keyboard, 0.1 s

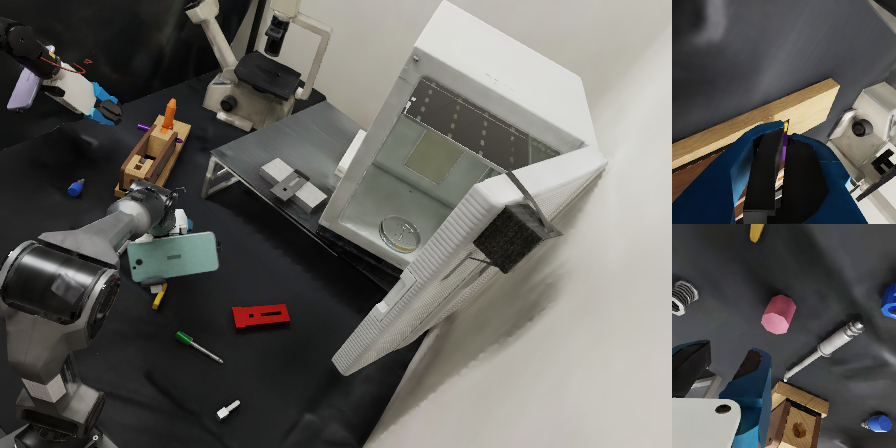R -69 795 683, 4 87 49, -92 23 -32, 36. L -281 775 994, 45 73 51, -5 -55 83, 0. Camera 867, 26 66 71, 93 -37 0

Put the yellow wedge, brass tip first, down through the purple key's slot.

R> d1 s14 k2 e3 j1
